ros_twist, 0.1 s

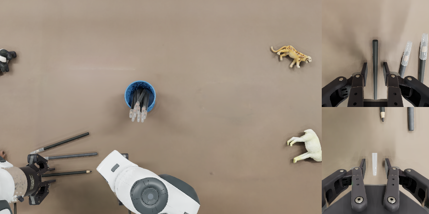R 337 134 13, 0 32 -95, 100 2 0, 39. L 340 335 13, 1 -18 -98, 100 8 0, 32. Camera 437 13 883, 12 -1 -99, -1 -100 1

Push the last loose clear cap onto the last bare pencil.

right_twist: {linear: {x: 0.000, y: 0.000, z: 0.000}, angular: {x: 0.00, y: 0.00, z: 0.00}}
right_gripper: {position: 0.036}
left_twist: {linear: {x: 0.000, y: 0.000, z: 0.000}, angular: {x: 0.00, y: 0.00, z: 0.00}}
left_gripper: {position: 0.029}
